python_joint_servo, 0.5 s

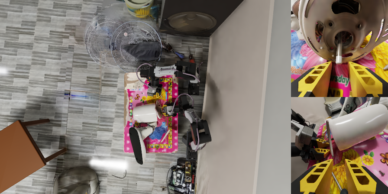R joints -4 110 60 -53 -60 -85, 290 -114 77, -5 87 -49, 95 -10 -28, 25. L joints -75 112 46 -15 -57 -80, 217 -14 12, 84 14 -53, 17 -99 1, 35. Camera 357 -47 1529, 0 -4 -100, -100 -4 0
right.servo_j([-0.074, 1.911, 1.055, -0.932, -1.039, -1.487])
right.gripper.move(0.025)
left.servo_j([-1.305, 1.952, 0.808, -0.262, -0.998, -1.390])
left.gripper.move(0.035)

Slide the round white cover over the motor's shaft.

right.servo_j([-0.074, 1.794, 0.941, -0.743, -1.058, -0.984])
right.gripper.move(0.026)
left.servo_j([-1.240, 1.910, 0.755, -0.147, -0.951, -1.234])
left.gripper.move(0.034)
